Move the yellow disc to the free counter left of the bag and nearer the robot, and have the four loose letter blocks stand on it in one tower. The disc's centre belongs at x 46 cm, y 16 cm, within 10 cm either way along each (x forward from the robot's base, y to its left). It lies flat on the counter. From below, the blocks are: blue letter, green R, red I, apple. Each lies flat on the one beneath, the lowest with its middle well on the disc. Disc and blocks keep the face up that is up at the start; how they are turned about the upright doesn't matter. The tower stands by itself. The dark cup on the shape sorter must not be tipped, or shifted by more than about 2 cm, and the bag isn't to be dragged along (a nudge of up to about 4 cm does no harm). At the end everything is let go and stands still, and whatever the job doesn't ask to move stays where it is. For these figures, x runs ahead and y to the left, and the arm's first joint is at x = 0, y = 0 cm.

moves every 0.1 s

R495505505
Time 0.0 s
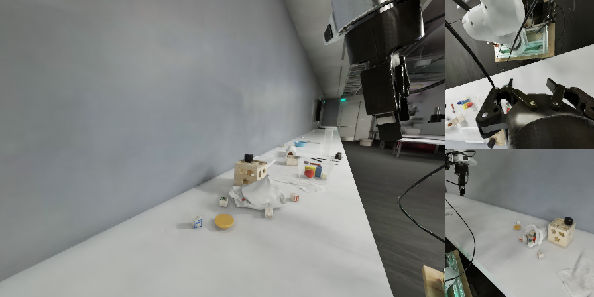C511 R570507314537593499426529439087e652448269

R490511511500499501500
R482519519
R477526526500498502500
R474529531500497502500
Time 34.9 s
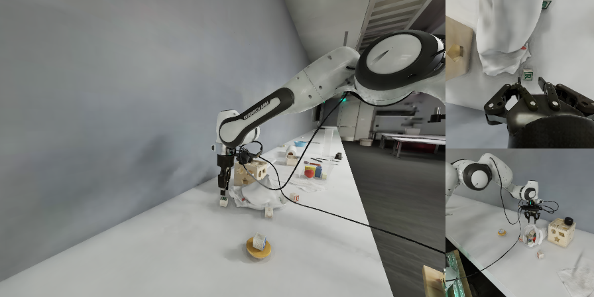C511 R504584417499600500475500403051e593476348

hold
hold
hold
hold
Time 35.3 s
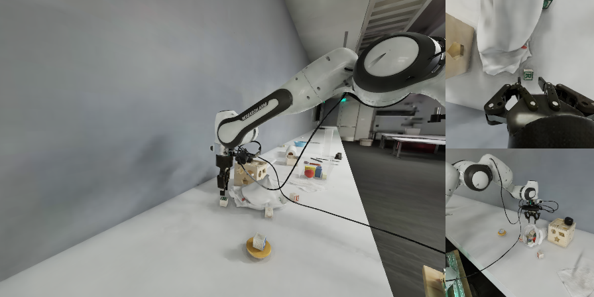C511 R503584417501600500476501403051e592477348

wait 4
R501508498
R500516497500502500500
R500516497
R500520497
R498519499501503501500
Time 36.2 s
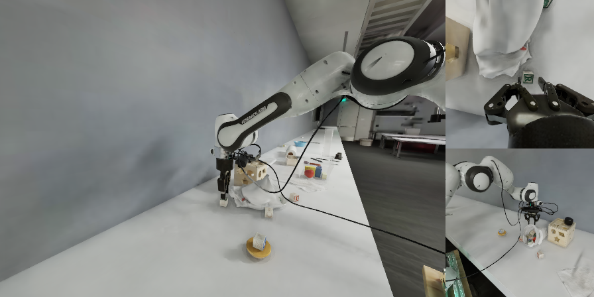C511 R504588417502600499475499403051e591478348

R498518500501503502500
R497515500502503502500
R498513500502502502500
R498512500
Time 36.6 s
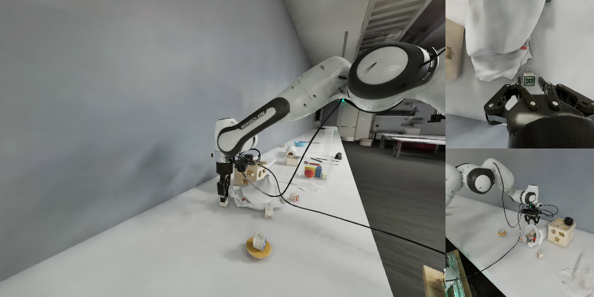C511 R504592417501600499473499404051e590480349

R498512499
R499511499
R499511499
R499510499
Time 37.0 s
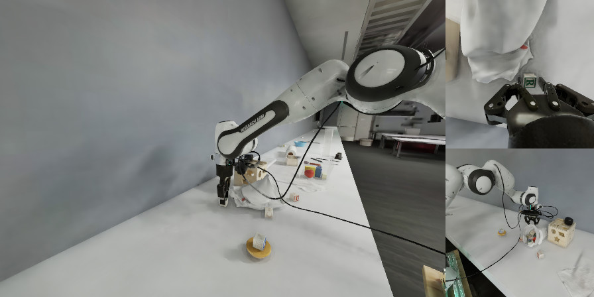C511 R504595417501600499473499404051e590481350

R499507499
R499505499
R499503499
R499503499
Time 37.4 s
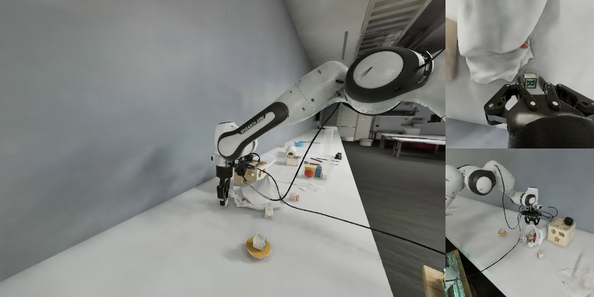C511 R503596417501600499473500404051e590481350

R500502499
hold
hold
R501498499
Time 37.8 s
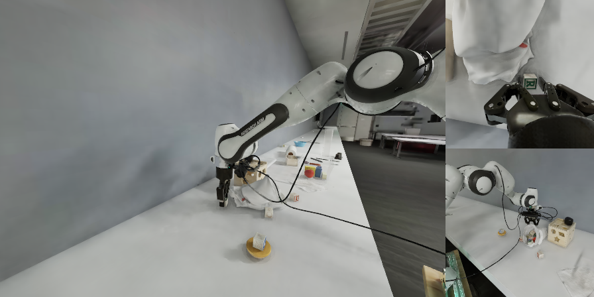C511 R503597417500600500472500404051e590481350

R501497499
R501497499
R501497499
R501498499
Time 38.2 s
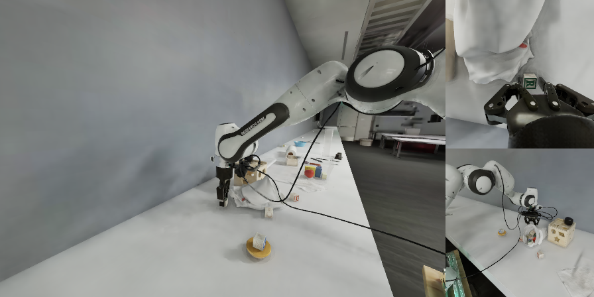C511 R503597417500600501472501404051e590481350

hold
hold
hold
hold
hold
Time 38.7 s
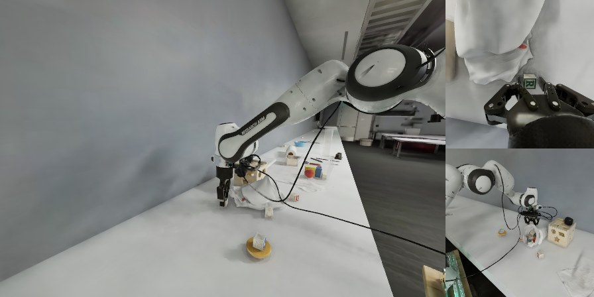C511 R503596416500600501472501404051e590481350

R500500501500500499460
R500501500500500499460
R500500500500500500460
R500500500499500500464
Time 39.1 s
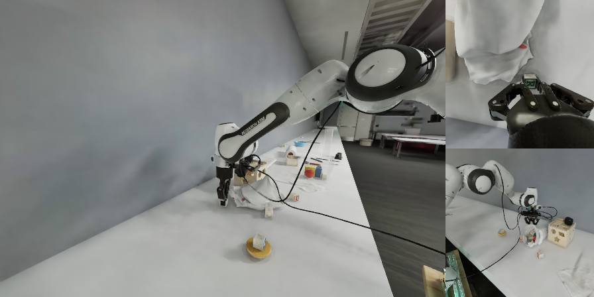C511 R503596416500600501472501404031e590481349

R500500501499500500470
R500500501499500500470
R500492500499500500470
R500484499
R504475491
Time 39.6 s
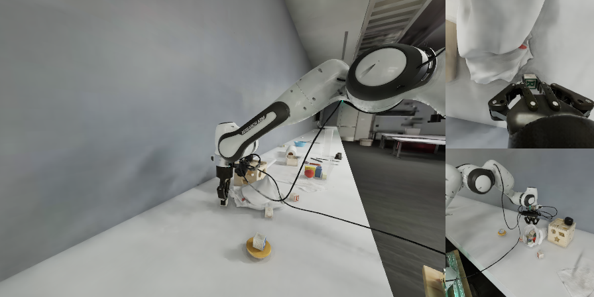C511 R503595416501600501472501404031e590479349

R507468482499501500490
R511468471499502500490
R515470460498503500490
R518475453498504500490
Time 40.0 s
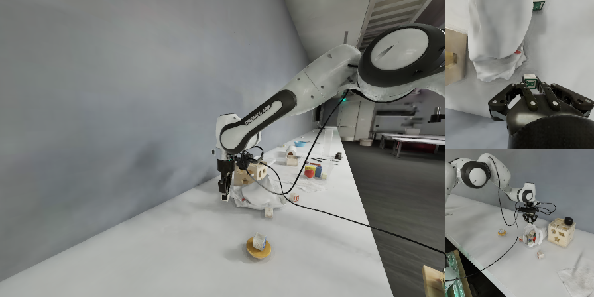C511 R506587412502600502471502404031e593473345

R519479449498504501490
R520482449498505502490
R519484449499505502490
R519486450499506503490
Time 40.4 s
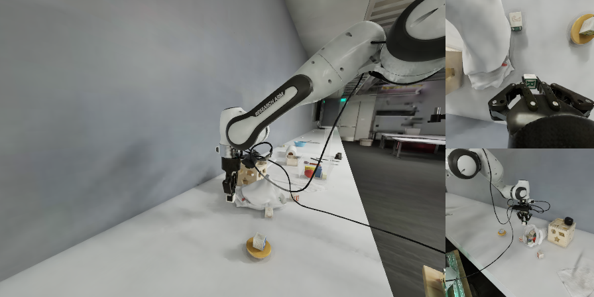C511 R511582399503600501467502406031e598463338

R519487450499506503490
R519488450499506503490
R519488450500506503490
R518489450500506503490
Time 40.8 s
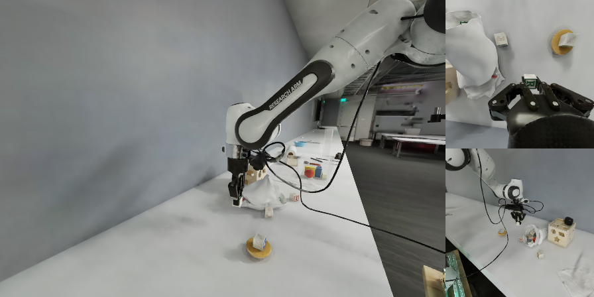C511 R516579387503600500461501408031e603456330

R517489450500505503490
R517491451500505503490
R517492451500505503490
R517494452500505503490
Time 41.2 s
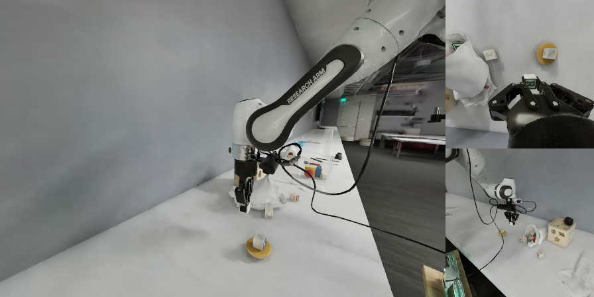C511 R521578374503600500457501410031e608450321

R517495452500505503490
R516497454500505503490
R515498458501504503490
R511499465501503503490
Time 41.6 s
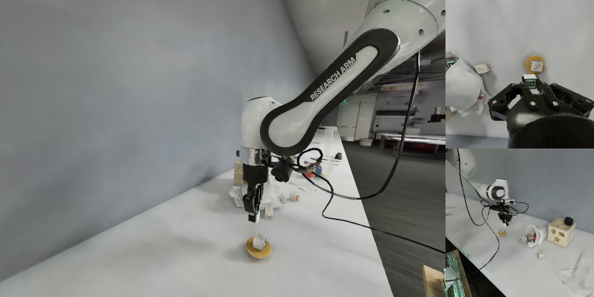C511 R527578362503600500453501412031e612447314

R508501471501502503490
R505503477500501503490
R503504480
R501504483
